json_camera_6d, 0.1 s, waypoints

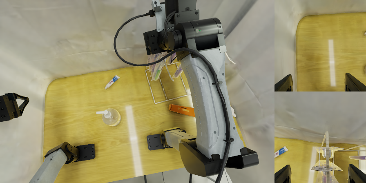R 69 -182 473, -19 -33 93, 96 -28 10, 68. L -382 32 410, -10 -19 98, 99 -15 7, 61. Camera 723, -1 -32 -95
{"right": {"position": [0.069, -0.182, 0.473], "rotation": [-0.224, -0.904, -0.364, 0.956, -0.276, 0.096], "gripper": 0.068}, "left": {"position": [-0.382, 0.032, 0.410], "rotation": [-0.132, -0.970, -0.206, 0.987, -0.149, 0.068], "gripper": 0.061}}

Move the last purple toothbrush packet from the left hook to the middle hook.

{"right": {"position": [0.068, -0.206, 0.497], "rotation": [-0.204, -0.912, -0.355, 0.964, -0.250, 0.087], "gripper": 0.061}, "left": {"position": [-0.382, 0.032, 0.410], "rotation": [-0.131, -0.969, -0.207, 0.986, -0.149, 0.069], "gripper": 0.062}}
